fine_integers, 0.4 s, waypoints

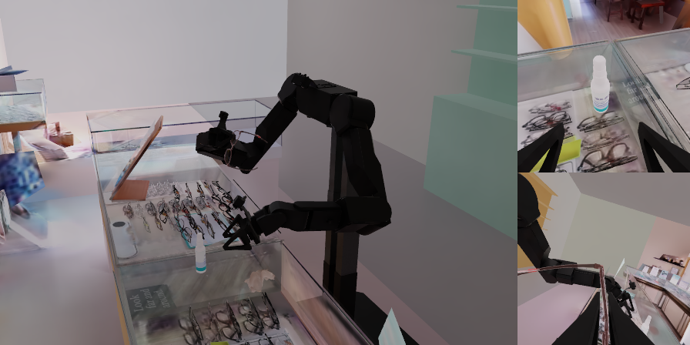R 475 -8 486, -20 93 32, 94 8 34, 8. L 638 387 298, 84 -28 -47, -32 -95 -1, 75. Base. Camera 1083 1690 1010, -36 -87 -34, -92 39 0
47484,-768,48633,-6666,-12241,-14750,830,63814,38660,29807,25256,-4205,15212,7481,0,0,0

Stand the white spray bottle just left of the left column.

47497,-758,48610,-6668,-12240,-14752,0,67622,37414,28140,25230,-4230,15314,5867,0,5,2
